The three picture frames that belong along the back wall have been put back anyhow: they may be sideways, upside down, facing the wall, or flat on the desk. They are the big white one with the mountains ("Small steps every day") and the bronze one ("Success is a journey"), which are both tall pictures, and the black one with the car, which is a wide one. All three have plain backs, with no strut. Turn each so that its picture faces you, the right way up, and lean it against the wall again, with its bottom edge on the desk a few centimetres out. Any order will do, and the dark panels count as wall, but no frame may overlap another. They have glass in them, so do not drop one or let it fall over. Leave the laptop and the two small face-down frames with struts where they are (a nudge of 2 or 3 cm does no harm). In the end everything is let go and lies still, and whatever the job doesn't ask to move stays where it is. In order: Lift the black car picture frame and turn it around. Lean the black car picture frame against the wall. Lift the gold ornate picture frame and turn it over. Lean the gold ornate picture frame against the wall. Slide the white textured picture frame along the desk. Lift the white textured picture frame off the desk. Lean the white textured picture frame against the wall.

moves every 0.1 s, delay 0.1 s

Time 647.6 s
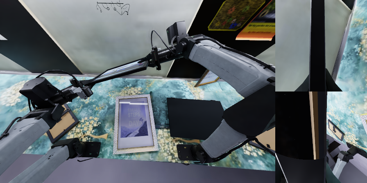C561 R498574329406534496532581450013 L443586312568518571532580449012

R497501495 L503501497
R498492492502498501490 L502513496494501500540
R498482489504497504490 L501525494489500500540
R501470485506495507490 L491535485484498500537
R506451484510493512490 L476549481476493500511
R507448486511494513490 L476550483476492501505
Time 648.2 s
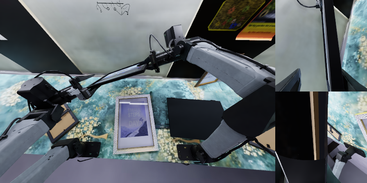C561 R497578328408538495535577447012 L446582309573514566530581449057

R509446485511494513490 L472546479478492500500
R510446483511493513490 L470539474480494499500
R510450483510493512490 L470535475482493498500
R512451483508493512490 L475530474483494497500
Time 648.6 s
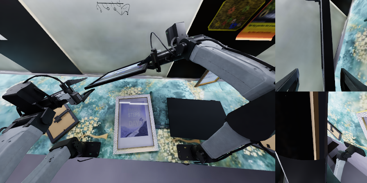C561 R497575326407538495535579449012 L438583303571516568532579448060

R514451482508494512490 L479525474483495496500
R516448482508494513490 L479522478480489493500
R517445480509494513490 L481523482476484490500
R517446479509494513490 L486526485472481487500
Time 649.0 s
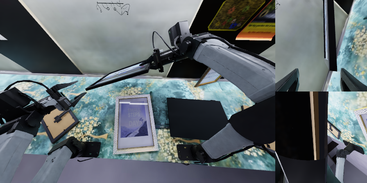C561 R500573324408538495535578448012 L431581297569515571536578449060

R516448478508494513490 L484527490469478485500
R515450478508493513490 L481528494468475484500
R515451478507493513490 L477530497467472484500
R515452479506493513490 L475532498466471484500
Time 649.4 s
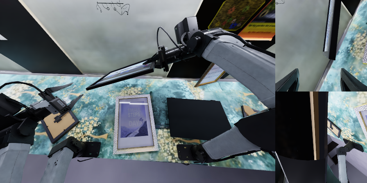C561 R504569321408538496535579449012 L430577293562516577548570447060

R515451479507494513490 L474531498466470484500
R507453482513493514490 L473532498467469484500
R499454485519491514490 L473533497467468484500
R489461489527489515490 L473535495468468484500
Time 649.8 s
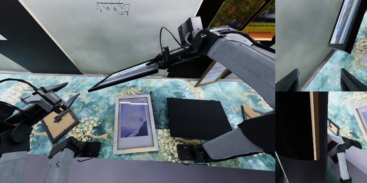C561 R507568319408539495535579449012 L427575293550520584565556448060

R483469493532488514490 L472536494468468484500
R476474495535487514490 L472537492468468484500
R473473497538487514490 L472538491468468484500
R474472502541488514490 L472539489469468485500
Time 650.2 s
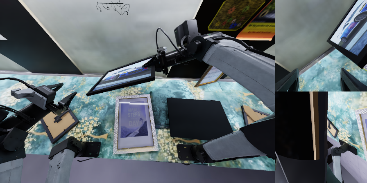C561 R502570318407536494536587466012 L423574292536526590581539456060

R475472506543490514490 L471539487469468485500
R475473509544490514490 L471539485469468486500
R475475511544490514490 L471539484468469486500
R474476512544490514490 L472539482468469487500
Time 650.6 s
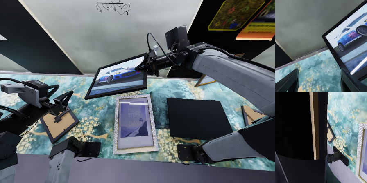C561 R493573318406534496535594493012 L420573291523533592593521469060

R473480513544491513490 L471540481467469487500
R473485515543492512490 L472540481467469487500
R473486516543492512490 L471540480466469488500
R473483517543493513490 L473540480468471490500
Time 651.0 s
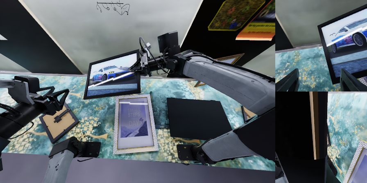C561 R484577320405531497530592526012 L417571290511543590599501487060

R473480518544493514490 L473539479469473493500
R473478519545494514490 L476540480473479497500
R473477520545495515490 L478539481476483500500
R474476521546496515490 L481538482479487502500
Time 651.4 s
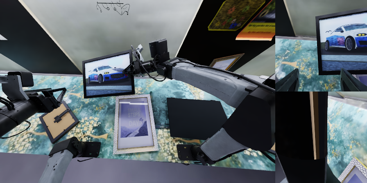C561 R477582322404529499525584548012 L415571289505550587600491499060

R474475522546497515490 L483536483480490503500
R474473524546498515490 L484534484481491504500
R474471526547499516490 L484534484481491505500
R474468529548500517490 L484531485482492505500
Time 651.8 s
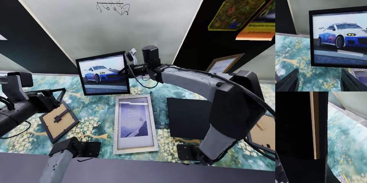C561 R469590326403526502520569569012 L414572289503551586599490502060

R474462532549501518490 L484530486483492505500
R476455534549502519490 L484528486484492505500
R479448532547502519490 L484528487484492505500
R483444529544503519490 L484528487484492505500
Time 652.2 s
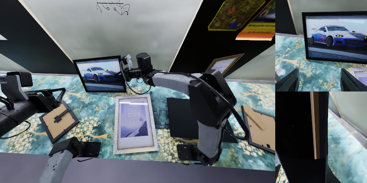C561 R462599331403522507518551584012 L415571289503551586599490502060

R486443526540503518490 L484527487485492505500
R489445523536503517490 L484528488485492505500
R491446520532503516490 L484528488485492505500
R493446518530503516490 L484527488485492505500
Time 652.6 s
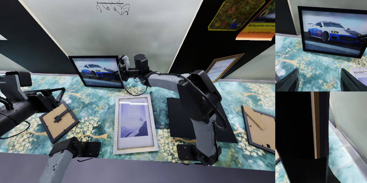C561 R457600336402516511516535592012 L415571289503550586599489502060

R494445517528502516490 L484527488485492505500
R495444517528503516490 L484526489486493505500
R495445517527503515490 L484525489486493506500
R496445516526503515490 L484524489487493506500
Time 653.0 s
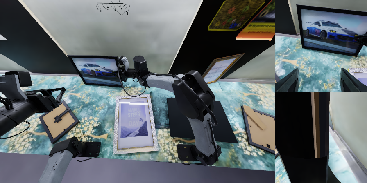C561 R456602338402514513516527595012 L415571289503550587599489503060

R497443514525502515490 L485525489486493505500
R498442512523502514490 L485526489486493505500
R499442511521502514490 L485526489486493505500
R500441510521502514490 L485527489486493505500
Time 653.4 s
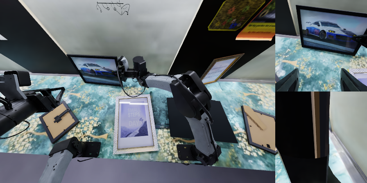C561 R455603339402512514516523596012 L415570289503549587599489502060

R500442510520502514490 L485527489486493505500
R500442510520502514490 L485527489485493505500
R500442511520502514490 L485528488485493505500
R500442510520502514490 L485528488485493505500
R500442510520502514490 L485528488485493505500
R500442510520502514490 L486528488485493505500
R500442510520502514490 L485528488485493505500
R500442510520502514490 L486528488485493505500
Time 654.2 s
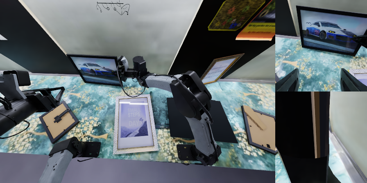C561 R455602340402512514516523596012 L414570289503549587599490503060

R500445509519502513490 L486528488485493505500
R501454507517502512490 L486528488485493504500
R503466505513501509490 L486527488485493504500
R504475503510501507490 L487527488485494504500
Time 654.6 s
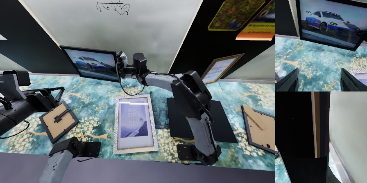C561 R454594341401504515516514598012 L414570289502549587599490503060

R504477503508501506490 L487528488485494504500
R504477503508501506490 L487528488485494504500
R504477503508501506490 L487528488485494504500
R504477503508501506490 L487528488485494504500
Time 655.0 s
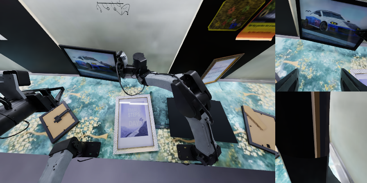C561 R454594341401504515516514598012 L414570289502549587599490503060

R504477503508501506490 L488528488485494504500
R504477503508501506490 L488528488485494504500
R503478502508501506490 L487528488485494504500
R502480501507501505490 L487528488485493504500
R501483500506501504490 L488528488485494503500
R501486500504500503490 L487528488485494503500
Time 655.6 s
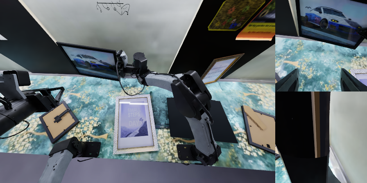C561 R454592342401501515515511598012 L414570289502549587600491503060

R502488500503500503490 L487528488485493503500
R502488501503500503490 L488528488485494503500
R501488500503501503490 L489528488485494503500
R501488500503501503490 L489528488485494503500
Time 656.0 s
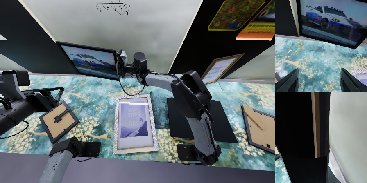C561 R454591342401500515515510598012 L414570289502549587600491503060

R501489500503500502490 L489528488485494503500
R502490501502500502490 L488528488485494503500
R502490500502500502490 L488528488485494503500
R501490500502500502490 L489526489486494503500
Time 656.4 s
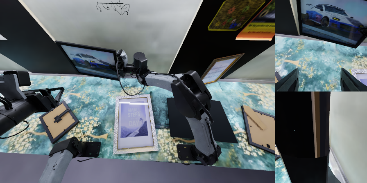C561 R454591342401500515515510598012 L414571289501550586600491504060

R501490500502501502490 L490524489487494503500
R501490500502500502490 L490523489488494503500
R501490500502500502490 L490523489488494503500
R502490501502500502490 L490522489488495503500
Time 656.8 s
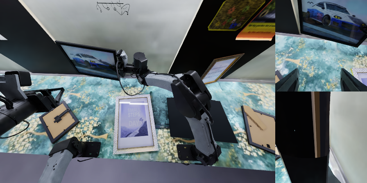C561 R454591342401500515515510598012 L413571289500551586600491505060

R501490500502501502490 L490522489488495503500
R501490500502501502490 L491522489488495502500
R500500500500500500490 L500500500500500500500
hold
hold
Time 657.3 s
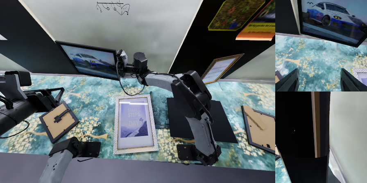C561 R454591342401500515515510598012 L413571290501550587600491504060

L496506497497497501500
L494510495495497501500
L494510495495496501500
L494510495494497501500
L495510495494497501500
L495511495494497502500
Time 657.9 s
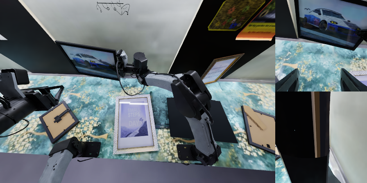C561 R454591342401500515515510598012 L414569290503547588600490502060

L494512495494497501500
L494513495494496501500
L494513495494496501500
R500502504499500500490 L494513495494497501500
R501505507498500499490 L493513495494496502500
R502510512497500498490 L494513495494497502500
R503520516495501497490 L494513495494496502500
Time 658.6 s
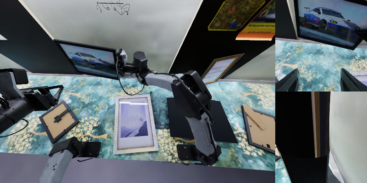C561 R453589342401498515515508599012 L414568290503547588600490501060

R504531517492501496490 L494513495494496501500
R505539517490501494490 L494513495494496501500
R504542514490501494490 L493513495494496502500
R503539512490501495490 L493513495494496502500
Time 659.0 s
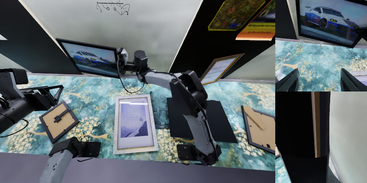C561 R454592346401499515515509598012 L414568290503547588600490501060

R503534509491500496490 L493513495494496502500
R502531508492500496490 L493513495494496502500
R502529507493500497490 L493513495494496502500
R503529506493500497490 L494513495494496501500
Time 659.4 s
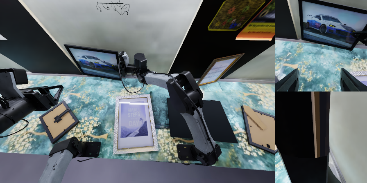C561 R455599348401503516516513598012 L414568290502547588600491502060

R503530505493500497490 L495512495494497501500
R503530504493500497490 L497510496495498500500
R503525503494500498490 L498509497496499500500
R502522503495500498490 L499508498497500500500
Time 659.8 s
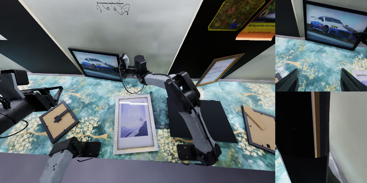C561 R455605350401505516517516597012 L413569290500549587600491505060

R502519503495500498490 L500507498497500500500
R503520503496500498490 L500507498497500500500
R503518502496500499490 L500507498497500500500
R503520502495500498490 L500507498497500500500
